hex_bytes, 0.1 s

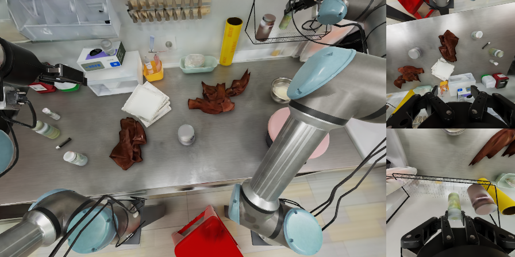R 465 425 824, -12 78 62, -98 0 -19, 37. L -345 330 301, 2 88 47, -100 0 4, 88. Camera 746, 0 90 43, 100 0 0

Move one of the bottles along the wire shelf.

81B7FF84E800800800FED800800800800800800000
